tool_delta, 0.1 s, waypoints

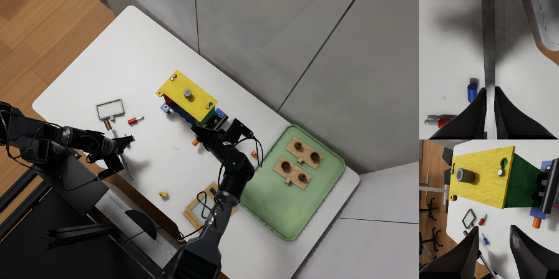R -19 935 235, -43 67 60, 65 69 -31, 35. L -329 1132 205, 5 100 7, -89 8 -44, 10. Camera 1191, 0 98 22, 100 0 0

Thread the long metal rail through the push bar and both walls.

R454471512500496495501 L517475479508499523490
